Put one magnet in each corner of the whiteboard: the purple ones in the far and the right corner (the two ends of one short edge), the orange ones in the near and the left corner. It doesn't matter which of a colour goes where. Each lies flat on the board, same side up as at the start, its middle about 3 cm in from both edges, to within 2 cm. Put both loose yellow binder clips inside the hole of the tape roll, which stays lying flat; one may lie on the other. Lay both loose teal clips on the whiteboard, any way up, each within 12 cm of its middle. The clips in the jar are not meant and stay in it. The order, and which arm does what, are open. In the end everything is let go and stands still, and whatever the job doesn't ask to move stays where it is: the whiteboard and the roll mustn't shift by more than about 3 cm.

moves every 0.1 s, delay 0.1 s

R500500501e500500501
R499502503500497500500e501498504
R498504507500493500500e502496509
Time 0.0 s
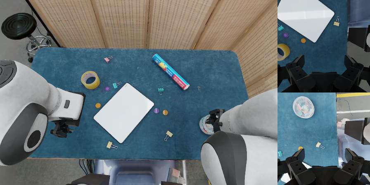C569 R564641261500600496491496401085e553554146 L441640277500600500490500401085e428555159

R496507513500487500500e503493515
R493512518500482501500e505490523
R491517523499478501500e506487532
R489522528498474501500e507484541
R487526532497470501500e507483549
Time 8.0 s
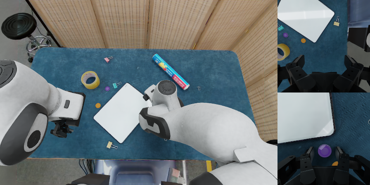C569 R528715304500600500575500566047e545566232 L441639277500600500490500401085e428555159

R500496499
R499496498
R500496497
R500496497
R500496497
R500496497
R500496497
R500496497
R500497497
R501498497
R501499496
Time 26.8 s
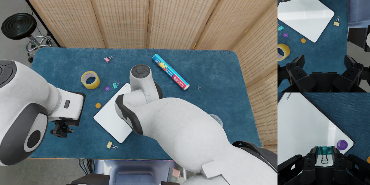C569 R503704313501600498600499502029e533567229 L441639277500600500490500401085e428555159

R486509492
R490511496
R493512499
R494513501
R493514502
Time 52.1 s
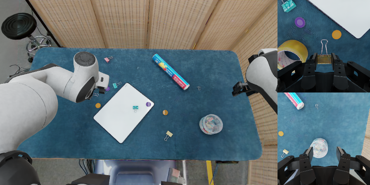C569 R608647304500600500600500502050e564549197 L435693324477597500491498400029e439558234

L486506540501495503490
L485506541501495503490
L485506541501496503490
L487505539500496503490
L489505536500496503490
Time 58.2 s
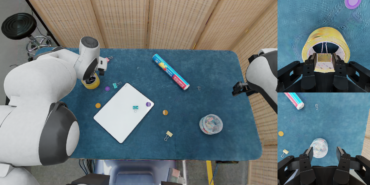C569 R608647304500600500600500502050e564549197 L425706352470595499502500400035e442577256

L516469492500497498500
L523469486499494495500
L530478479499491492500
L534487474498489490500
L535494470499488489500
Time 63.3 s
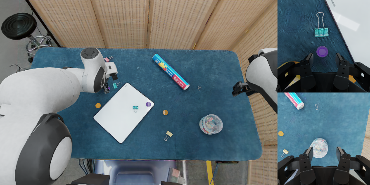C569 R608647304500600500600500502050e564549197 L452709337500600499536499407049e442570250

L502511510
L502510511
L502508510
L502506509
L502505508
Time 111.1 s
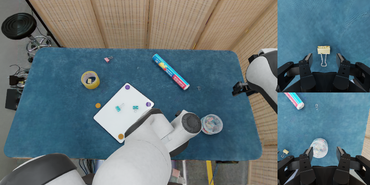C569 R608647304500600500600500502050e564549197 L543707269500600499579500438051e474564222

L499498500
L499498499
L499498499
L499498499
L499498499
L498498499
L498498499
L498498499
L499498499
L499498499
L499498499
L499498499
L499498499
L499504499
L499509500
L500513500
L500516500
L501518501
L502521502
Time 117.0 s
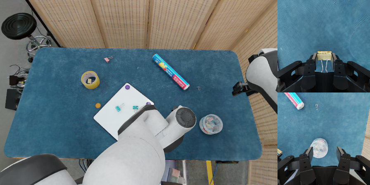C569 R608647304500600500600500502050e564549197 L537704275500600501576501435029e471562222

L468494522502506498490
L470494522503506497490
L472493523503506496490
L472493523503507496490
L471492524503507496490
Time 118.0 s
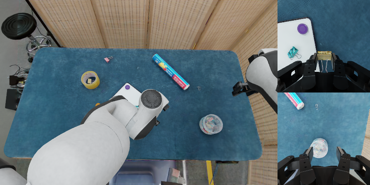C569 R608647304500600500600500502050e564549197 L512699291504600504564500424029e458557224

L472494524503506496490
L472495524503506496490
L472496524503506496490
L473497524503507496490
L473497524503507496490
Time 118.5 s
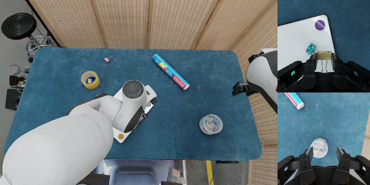C569 R608647304500600500600500502050e564549197 L500697300507600504558499419029e453556225

L473496524503506496490
L473496524504506497490
L473496525504506497490
L474496525503506497490
L474496526503506496490
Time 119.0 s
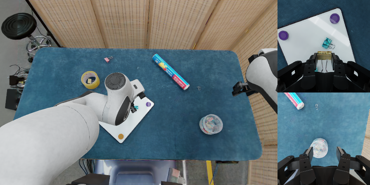C569 R608647304500600500600500502050e564549197 L489696307511599505551499414029e449556227

L474496527503506496490
L474495529503507496490
L475495531503507497490
L475495532502506497490
L475496532502506497490
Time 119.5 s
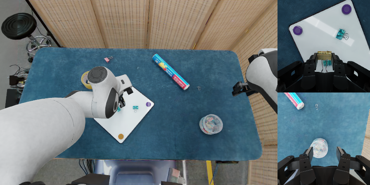C569 R608647304500600500600500502050e564549197 L477695314514599507543500410029e444556229

L476498532501506496490
L475499532501506496490
L475501532500507496490
L474504534500507497490
L474507535500506497490
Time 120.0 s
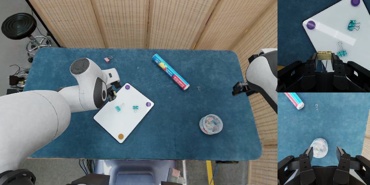C569 R608647304500600500600500502050e564549197 L465692322518598508536501407029e440556230

L474510537500506497490
L474512537500506496490
L474513537500506496490
L473513538500506496490
L473513538500506496490
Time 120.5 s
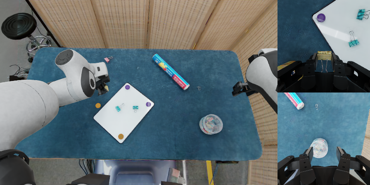C569 R608647304500600500600500502050e564549197 L454691330521597507528501404029e436558234

L473513538500506496490
L473513538500506496490
L472513538500506496490
L472513538500507496490
L480512532500505496490
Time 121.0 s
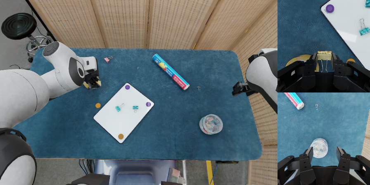C569 R608647304500600500600500502050e564549197 L443692338525597505520500402029e432561240

L482513531500504496490
L484512529500503497490
L484512528500503497490
L488511524500502497490
L488512523500502497490
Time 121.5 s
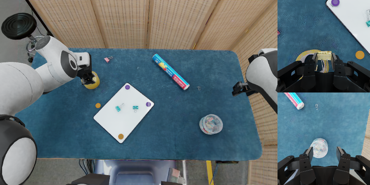C569 R608647304500600500600500502050e564549197 L436692344527596504514500401029e429565244

L489512521500502497490
L489511521500502498490
L489511520
L490511520500502498490
L489511519
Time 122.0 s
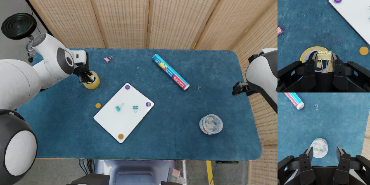C569 R608647304500600500600500502050e564549197 L433692347528596504512500401029e428567247

L489511519
L490511518
L493511516
L494512514
L495511513
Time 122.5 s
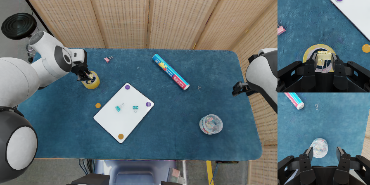C569 R608647304500600500600500502050e564549197 L431692349529596504511500401029e427568248

L496511512
L496511512
L496510512
L496508510
L497504507
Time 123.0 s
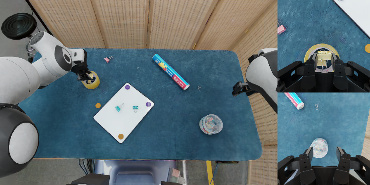C569 R608647304500600500600500502050e564549197 L430695351530595503511500401029e426570250

L499500503
L500497500
L501496497
L500496496
L499497496
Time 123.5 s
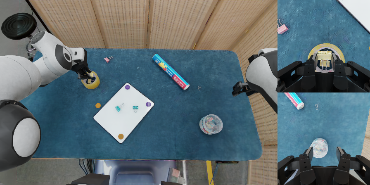C569 R608647304500600500600500502050e564549197 L430696353530595503511500401029e425572252

L499497496
L500497496
L500497496
L500497496
L500497496
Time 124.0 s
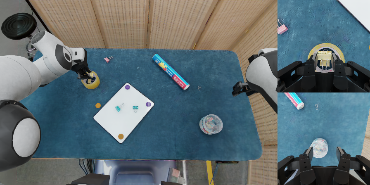C569 R608647304500600500600500502050e564549197 L430696353530595503510500400029e425572252

L500498496
L500499496
L500501496
L500501497
hold
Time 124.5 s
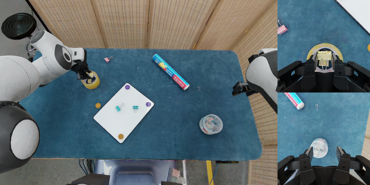C569 R608647304500600500600500502050e564549197 L430695352530595503510500401029e425571251

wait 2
L499500502
L499500502
L499507504
L498513506
L499518506
L499522507
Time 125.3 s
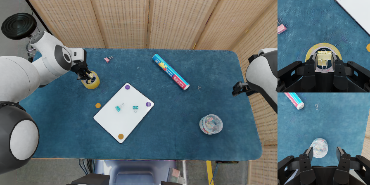C569 R608647304500600500600500502050e564549197 L430695351530595503511499401029e425571251

L499523507
L499523507
L500522507
L500521508
L500520507
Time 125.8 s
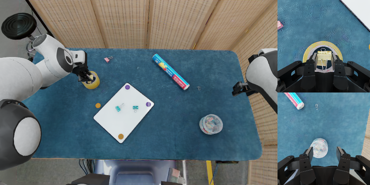C569 R608647304500600500600500502050e564549197 L429700351529596502511499401029e425572253

L500520507
L500517507
L501514507
L501512508
L501510508502502498490
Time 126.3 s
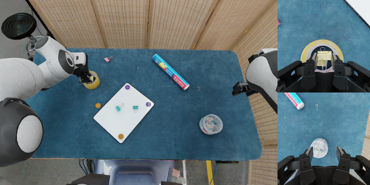C569 R608647304500600500600500502050e564549197 L429702350529596502512499401029e425574254

L501510508502502498490
L501510508502502498490
L501509508
L502507508
L502503508
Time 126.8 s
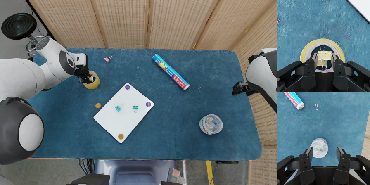C569 R608647304500600500600500502050e564549197 L428704351528596502510499401029e425575255

L502500507
L501498504
L501497501
L501498499
L501498498
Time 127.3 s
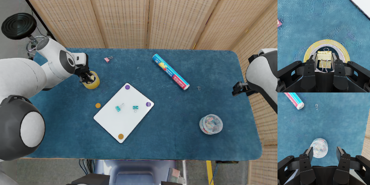C569 R608647304500600500600500502050e564549197 L429705353530595504510501401029e424576256

L501499497
L501499497
L500499497
L500499497
L500499497
L500499497
L500499497
L500499498
L500499498
L500499498
L500499499
L499499499
L499498499499500500514
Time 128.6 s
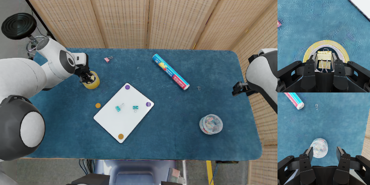C569 R608647304500600500600500502050e564549197 L429705353531595503510500401029e424576256

L499498499499500500507
L501484495500500501507
L501470493
L504468483500506503500
L507472472499511505500
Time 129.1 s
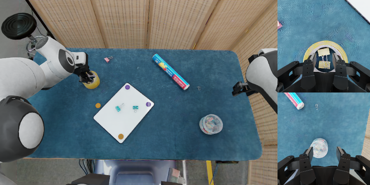C569 R608647304500600500600500502050e564549197 L430702352531595503509500400036e424575255

L509483462499516508500
L509493457499518511500
L510499455500520511500
L509501456501520512500
L507502459503520512500
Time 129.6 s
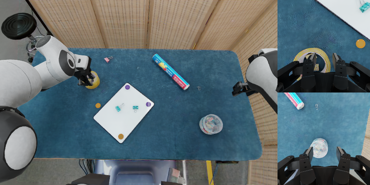C569 R608647304500600500600500502050e564549197 L434697341526596496491499400036e427568248

L506502460504520512500
L506504461504520511500
L505505462504521511500
L505509464505521511500
L505511466506521511500
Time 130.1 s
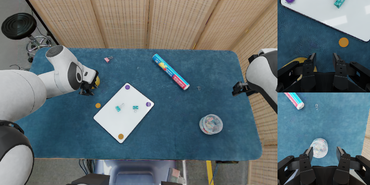C569 R608647304500600500600500502050e564549197 L437700328516599493467499405036e430563242

L506512469506519510500
L505511472506518509500
L504509477505515508500
L502504486504511506500
L501502489504509505500
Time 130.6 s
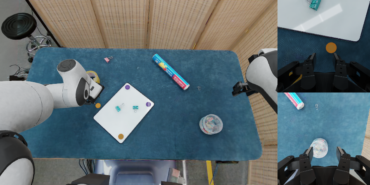C569 R608647304500600500600500502050e564549197 L440705317507600494449499414036e433560239

L500500492505509505500
L499500493505509505500
L500501492505508505500
L501501492504508504500
L501500492504508504500
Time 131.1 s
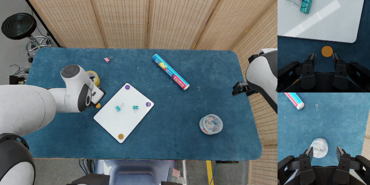C569 R608647304500600500600500502050e564549197 L441708314504600496442499418036e433560238

L501500493504507504500
L500498496504506504500
L499497498504504503500
L499495500504503503500
L499495500503503503500
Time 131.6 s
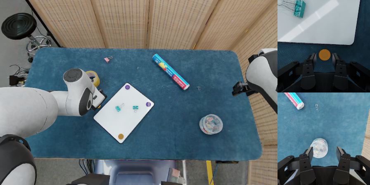C569 R608647304500600500600500502050e564549197 L441709312502600497439499421036e434560238

L499495501503503503500
L499495500503503502500
L500496500503501502500
L500497499
hold
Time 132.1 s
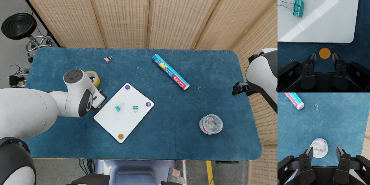C569 R608647304500600500600500502050e564549197 L441708312500600499436500423036e434559237

hold
hold
hold
hold
hold
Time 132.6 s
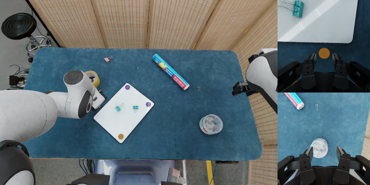C569 R608647304500600500600500502050e564549197 L441707311500600500437500422036e435559236

hold
hold
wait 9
L500507502500503500512
L500511503500505500512
L500514503500506500512
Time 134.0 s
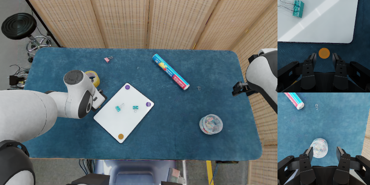C569 R608647304500600500600500502050e564549197 L441707312499600500437500423042e435559236

L500517503499506499500
L500517503499507499500
L500516505499507499500
L499513506500506499500
L499510506500505499500
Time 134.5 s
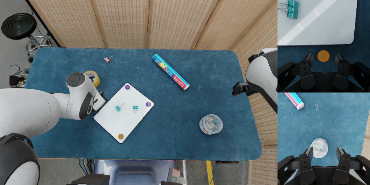C569 R608647304500600500600500502050e564549197 L441711311499600500433499426049e435561239

L499508506500504499500
L499507505500503499500
L499507504
L499506504
L499506504
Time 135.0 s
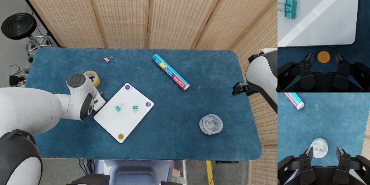C569 R608647304500600500600500502050e564549197 L441713311499600500432499427049e435561240

L499505504
L499505504
L500504504
L500504504
L501502503
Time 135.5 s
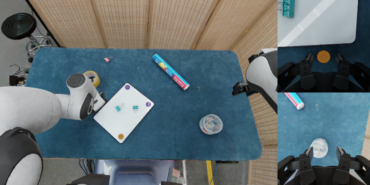C569 R608647304500600500600500502050e564549197 L440714312499600500431500428049e434562241

L502501501
hold
hold
hold
hold
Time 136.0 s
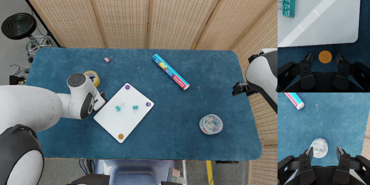C569 R608647304500600500600500502050e564549197 L441715312500600500430500428049e434563242

hold
hold
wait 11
L500498499500500500460
L500498499500500500460
L500498499500500500460
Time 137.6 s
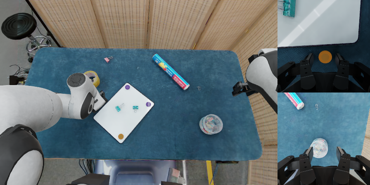C569 R608647304500600500600500502050e564549197 L441715312500600500431500428040e434563242

L500497499500500500467
L501485494500500500472
L501472490500501500472
L503469481499501500472
L505470472
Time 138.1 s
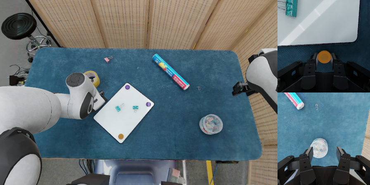C569 R608647304500600500600500502050e564549197 L441712312500600501431501428028e434561240

L507478465
L508486461
L508495461
L507501465
L506503474
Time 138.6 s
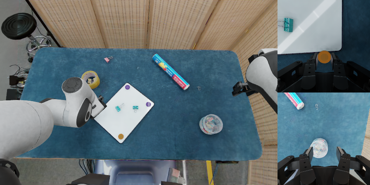C569 R608647304500600500600500502050e564549197 L442706302500600500430500429028e434555230

L505507482
L505508489
L505509494
L505510496
L505511497
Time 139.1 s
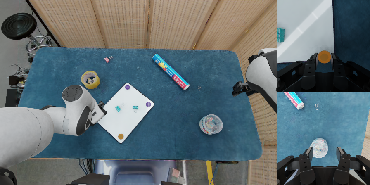C569 R608647304500600500600500502050e564549197 L443708295500600499429500429028e435554228

L505512498
L504514499
L504515500
L504514501
L504513502
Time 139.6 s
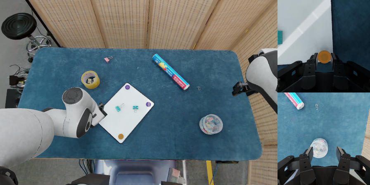C569 R608647304500600500600500502050e564549197 L443709294500600500429500429028e435555228

L504512503
L504511503
L503509503
L502507504
L501504505
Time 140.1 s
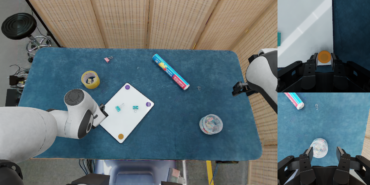C569 R608647304500600500600500502050e564549197 L444711293500600500430500428028e435556230

L500501506
L499499505
L499498502
L498498500
L498499498
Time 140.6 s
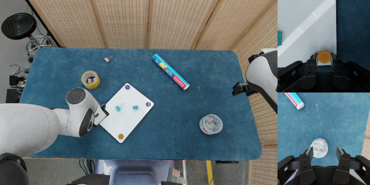C569 R608647304500600500600500502050e564549197 L444712295500600500430500428028e435557232

L498499498
L498499498
L499499498
L499499498
L499499498
L499499498
L499499498
L500499498
L500498499
L500498499
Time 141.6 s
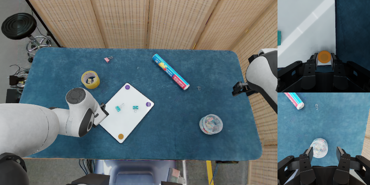C569 R608647304500600500600500502050e564549197 L444712295500600499430500428028e435557232

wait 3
L500498499501500500522
L500498499501500500522
L500497499501500500522
L500497499501500500516
L498475497
